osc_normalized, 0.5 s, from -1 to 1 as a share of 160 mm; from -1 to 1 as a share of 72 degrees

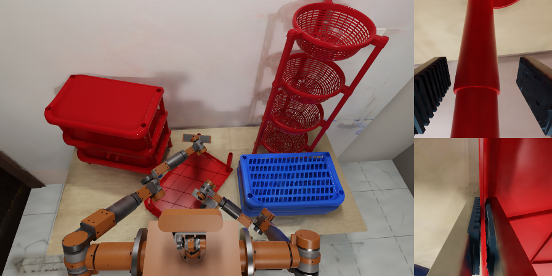R 368 -65 27, 21 -15 -97, 59 81 0, 3. L 730 -4 176, 57 -6 -82, 9 100 -1, 53. Camera -127 -26 1444, 56 -2 -83, -1 -100 2

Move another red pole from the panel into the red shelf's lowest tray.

[0.004, 0.004, 0.004, -0.002, 0.003, 0.004, 1.00, -0.008, -0.006, -0.046, 0.003, 0.001, -0.005, 0.51]
